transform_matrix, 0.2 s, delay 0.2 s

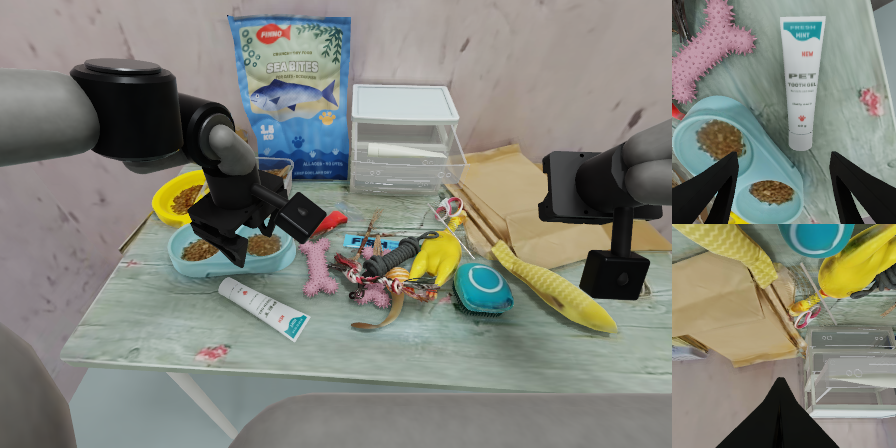R 369 -202 199, 57 -3 -82, 6 100 0, 0. L 361 178 133, -1 0 -100, -89 46 1, 59. Base. Camera 65 61 478, 70 0 -72, 0 -100 0
right matrix: -0.820 0.057 0.569 0.369 0.047 0.998 -0.032 -0.202 -0.570 0.001 -0.822 0.199; gripper: 0.000
left matrix: -0.465 -0.885 -0.013 0.361 -0.885 0.465 -0.003 0.178 0.008 0.010 -1.000 0.133; gripper: 0.059
base: 0.000 0.000 0.000

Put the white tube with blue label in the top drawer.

right matrix: -0.821 0.057 0.568 0.369 0.047 0.998 -0.032 -0.202 -0.569 0.001 -0.822 0.199
left matrix: -0.458 -0.889 -0.009 0.350 -0.889 0.458 0.002 0.190 0.002 0.009 -1.000 0.122; gripper: 0.060
base: 0.000 0.000 0.001
